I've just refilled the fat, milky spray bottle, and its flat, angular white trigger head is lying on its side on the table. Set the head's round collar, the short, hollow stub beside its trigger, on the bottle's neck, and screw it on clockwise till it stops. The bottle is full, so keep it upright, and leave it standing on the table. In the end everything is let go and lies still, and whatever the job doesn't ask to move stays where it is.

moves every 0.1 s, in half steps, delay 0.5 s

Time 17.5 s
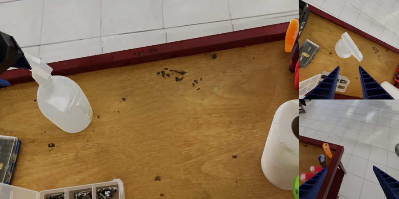C562 R574663366469562572592500539103e609655268 L421631336503593537583477551043e443550254

L504498518489482503500
L499498511494488503500
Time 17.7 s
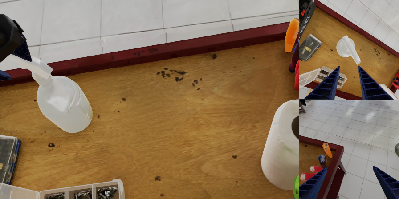C562 R574663366469562572592500539103e609655268 L422630339499596528577483562043e447549262

L500500509495490502500
L501502507493488501500
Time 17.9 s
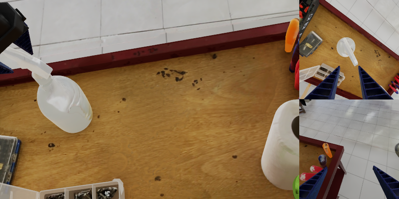C562 R574663366469562572592500539103e609655268 L421630340497597524573485567043e450550268

L501502510493488501500
L501502510495486502500
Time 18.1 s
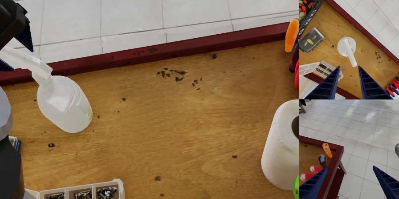C562 R574663366469562572592500539103e609655268 L422629342494598520568490573043e453552272

L500502512495486502500
L501502507496490500500
